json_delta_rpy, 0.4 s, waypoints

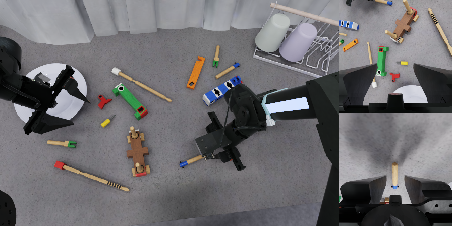R 292 -160 37, -7 49 -87, -99 -11 2, 33. L 443 145 194, -12 -51 -85, -47 78 -41, 65. Camera 157 6 756, 36 -11 -92, -29 -96 1

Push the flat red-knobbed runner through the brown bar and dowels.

{"right": {"position": {"x": -0.7, "y": 14.3, "z": -26.1}, "rotation": {"roll": 0.0, "pitch": 0.1, "yaw": 0.0}, "grip": 0.38}, "left": {"position": {"x": 0.0, "y": 0.1, "z": 0.2}, "rotation": {"roll": 0.0, "pitch": 0.0, "yaw": 0.1}, "grip": 0.74}}
